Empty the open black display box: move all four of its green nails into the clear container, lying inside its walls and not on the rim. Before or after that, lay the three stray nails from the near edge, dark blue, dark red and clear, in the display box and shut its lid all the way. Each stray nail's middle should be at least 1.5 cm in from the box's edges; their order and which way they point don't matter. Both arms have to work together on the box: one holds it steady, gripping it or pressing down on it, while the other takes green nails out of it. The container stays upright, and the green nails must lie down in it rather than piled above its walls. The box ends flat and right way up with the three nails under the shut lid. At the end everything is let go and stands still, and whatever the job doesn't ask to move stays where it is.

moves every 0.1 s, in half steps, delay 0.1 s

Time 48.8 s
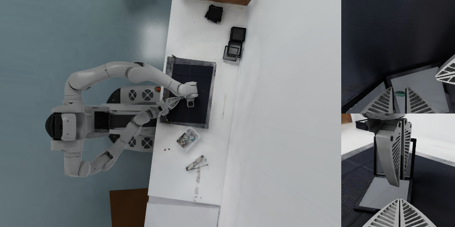C591 R516995269576549542548499413000e389954177 L530996279500600500400500493017e458869295

L496504504
L496504504
L496504502
L498504502
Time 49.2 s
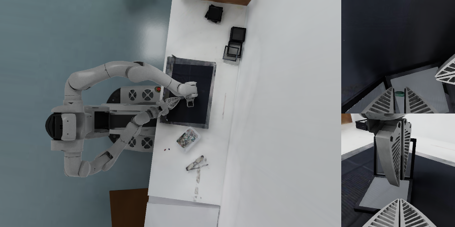C591 R516995269576549542548499413000e389954177 L530996279500600500400500493015e457869295

L498504504
L496504504
L496504504
L496504502
L498504502
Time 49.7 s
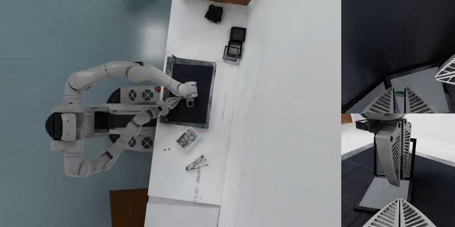C591 R516995269576549542548499413000e389954177 L530996279500600499400500493015e457868295

L498504504
L498474500
L498444496
L501430462498500496500
L501434430496498494500
